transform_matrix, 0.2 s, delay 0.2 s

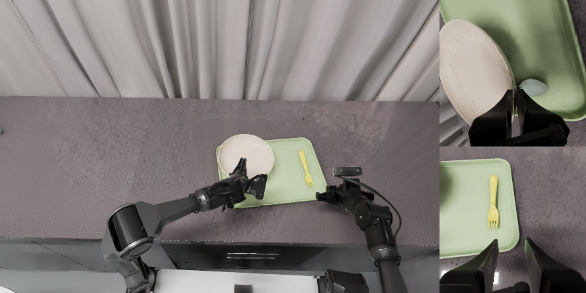R 261 -299 101, 67 1 -74, 5 -100 4, 33. L 290 4 68, 55 -13 -82, -79 22 -57, 5. Camera -125 47 878, 56 3 -83, 5 -100 0
right matrix: 0.740 0.055 0.671 0.261 0.065 -0.998 0.010 -0.299 0.670 0.036 -0.742 0.101; gripper: 0.033
left matrix: -0.258 -0.794 0.550 0.290 -0.966 0.223 -0.132 0.004 -0.018 -0.565 -0.825 0.068; gripper: 0.005

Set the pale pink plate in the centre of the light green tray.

right matrix: 0.726 0.020 0.688 0.266 0.010 -1.000 0.019 -0.338 0.688 -0.007 -0.726 0.131; gripper: 0.034
left matrix: -0.391 -0.752 0.530 0.282 -0.920 0.329 -0.212 -0.051 -0.015 -0.571 -0.821 0.068; gripper: 0.000
